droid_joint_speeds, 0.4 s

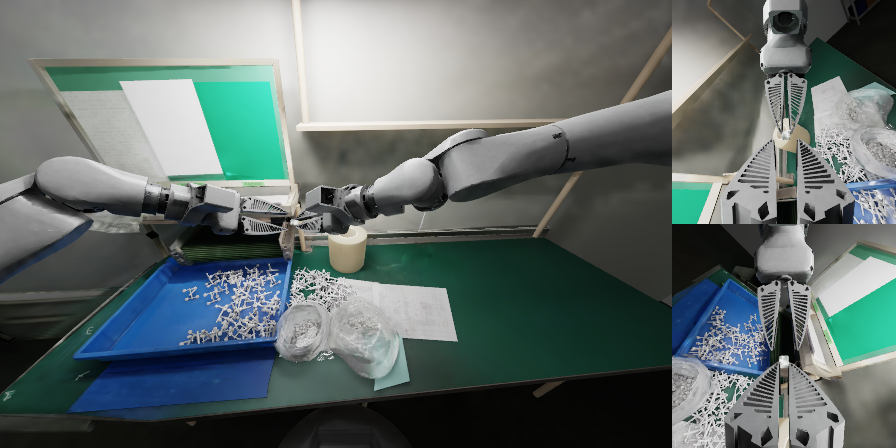R joints 69 -51 -116 -139 58 -29 -6, 507 125 372, 50 71 -50, 72 -1 70, 14. L joints 64 69 -32 -124 -23 3 -62, 497 176 385, 50 -71 -50, -70 0 -71, 38. Base. Camera 52 25 653, 85 0 -53, -1 -100 -1

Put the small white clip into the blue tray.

[0.00, 0.00, 0.00, 0.00, 0.00, 0.00, 0.00, 0.91, -0.01, 0.02, 0.06, 0.00, 0.00, 0.00, 0.04, 0.68, 0.000, 0.000, 0.000]
